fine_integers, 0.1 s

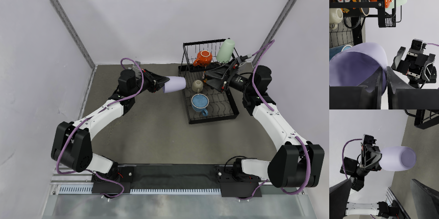R 353 -151 313, 63 78 -6, 21 -24 -95, 84. L 380 37 278, 67 -73 -15, 0 -20 98, 4. Camera -111 21 859, 49 3 -87, 0 -100 -3
35303,-15147,31350,-16590,2969,-7622,8422,37969,3653,27755,16848,5246,6525,431

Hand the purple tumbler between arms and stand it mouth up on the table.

39563,-18531,32940,-17453,2964,-9556,8495,41757,6419,25447,18415,5555,7871,0
